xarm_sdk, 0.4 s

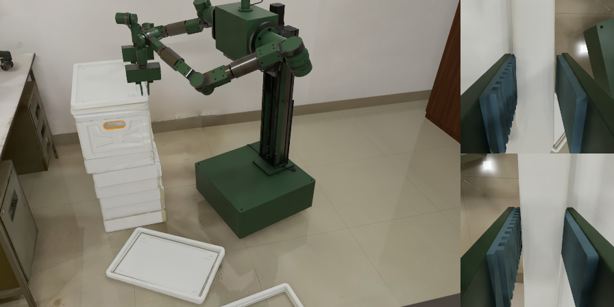R 464 -404 812, 3 0 -100, 96 -26 3, 23. L 525 -181 816, -5 -25 -97, -96 26 -2, 23. Base. Head -9 49. Camera 1100 1533 1666, -43 -70 -56, -85 52 0
right.set_servo_cartesian([463.8, -403.8, 812.2, 178.5, -0.3, 74.8])
right.set_gripper_position(228)
left.set_servo_cartesian([524.6, -181.0, 816.5, -179.0, -14.8, -105.5])
left.set_gripper_position(227)
base.move(0.0, 0.0, 0.0)
head.move(-8.5, 48.8)

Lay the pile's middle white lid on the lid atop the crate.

right.set_servo_cartesian([462.6, -419.9, 811.1, 178.6, -0.5, 73.6])
right.set_gripper_position(0)
left.set_servo_cartesian([528.7, -199.0, 818.1, -179.0, -14.7, -106.7])
left.set_gripper_position(0)
head.move(-8.5, 48.6)
